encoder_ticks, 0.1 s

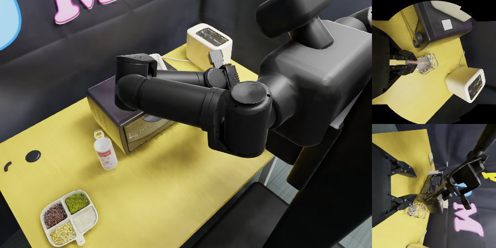R joints 43 -64 37 -123 -8 -32 -22, 194 -91 141, 71 68 -17, 69 -73 -1, 59. L joints 92 158 61 -127 121 -7 71, 348 -66 132, 51 -24 -82, -43 -90 0, 14. Camera -193 561 927, 48 -44 -76, -68 -74 0
2539,1322,2470,654,1959,1686,1797,59,3097,3847,2745,602,3430,1968,2855,14

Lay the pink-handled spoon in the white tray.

2539,1322,2470,654,1959,1686,1797,60,3087,3838,2752,578,3438,1967,2869,0
